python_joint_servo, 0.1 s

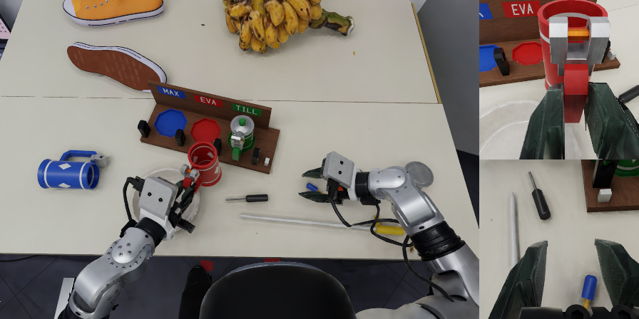R joints -28 -63 19 -8 38 26 57, 276 -120 66, 23 78 -58, 95 -32 -5, 40. L joints -1 50 15 -52 -72 55 12, 269 117 123, 79 -47 -39, -49 -87 4, 14. Camera 79 30 678, 39 -2 -92, -5 -100 0
right.servo_j([-0.482, -1.105, 0.339, -0.134, 0.669, 0.447, 0.989])
right.gripper.move(0.040)
left.servo_j([-0.009, 0.868, 0.259, -0.906, -1.257, 0.959, 0.207])
left.gripper.move(0.014)

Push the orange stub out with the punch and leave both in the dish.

right.servo_j([-0.534, -1.008, 0.422, -0.065, 0.592, 0.348, 1.047])
left.servo_j([0.137, 0.796, 0.283, -0.895, -1.050, 0.851, 0.137])
left.gripper.move(0.000)
